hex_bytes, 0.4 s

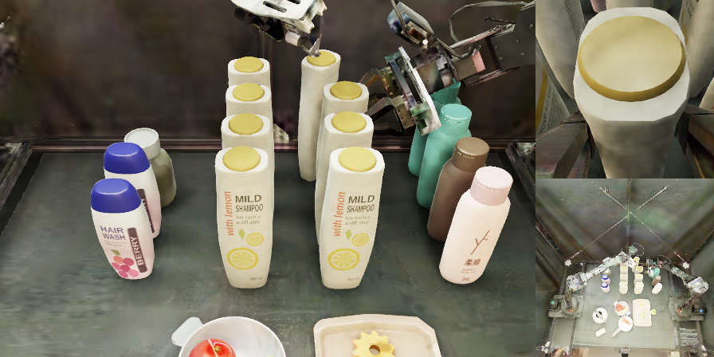R 106 409 584, -89 44 -6, -6 2 100, 39. L 33 314 633, 45 78 44, -70 0 72, 52. Camera 577, 0 66 75, 100 1 0

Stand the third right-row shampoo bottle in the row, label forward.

80080F7F37F381880EFFF80880380E800800800000
